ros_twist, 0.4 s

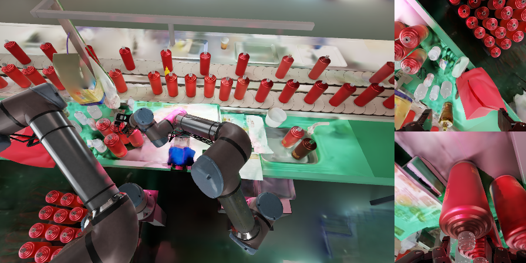R 386 422 200, 32 55 -77, -86 50 0, 49. L 159 670 519, 30 36 -88, -76 64 0, 87. Camera -171 6 1061, 54 2 -84, 6 -100 1

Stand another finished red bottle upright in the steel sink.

right_twist: {linear: {x: 0.001, y: 0.000, z: 0.005}, angular: {x: 0.00, y: 0.00, z: 0.00}}
right_gripper: {position: 0.000}
left_twist: {linear: {x: 0.000, y: 0.000, z: 0.000}, angular: {x: 0.00, y: 0.00, z: 0.00}}
left_gripper: {position: 0.088}
